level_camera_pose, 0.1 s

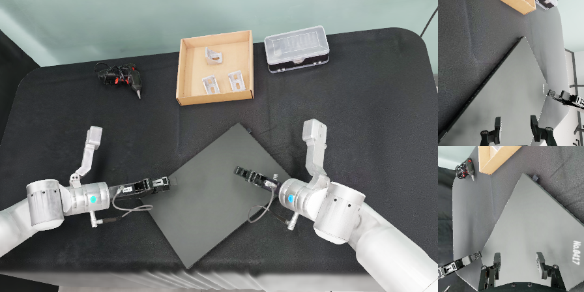R -105 791 316, -64 56 54, 62 78 -8, 52. L -297 794 312, 75 58 32, 63 -77 -7, 44. Camera 873, -19 88 44, 98 21 0
R474698329436556554562578492052 L426698328575558532563423493044

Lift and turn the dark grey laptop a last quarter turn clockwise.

R477699336434554552564577501058 L421701320570563534566425505039
